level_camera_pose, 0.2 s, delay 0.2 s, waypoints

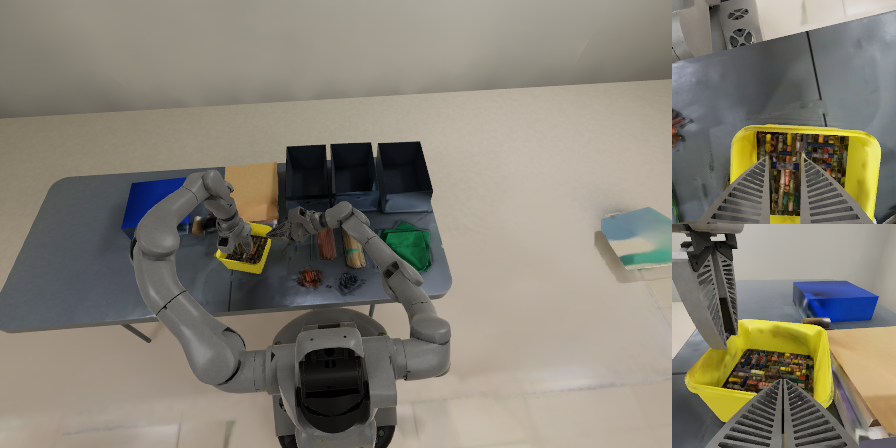R -271 1201 759, -89 45 2, 2 -1 100, 0. L -355 1179 679, 1 100 2, -99 0 14, 29. Camera 1325, -1 83 56, 100 1 0
R432800440411545502502499600000 L411795420501600502401500514029

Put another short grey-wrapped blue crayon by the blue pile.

R432800439411545502501499600000 L412795420501600503401500513023
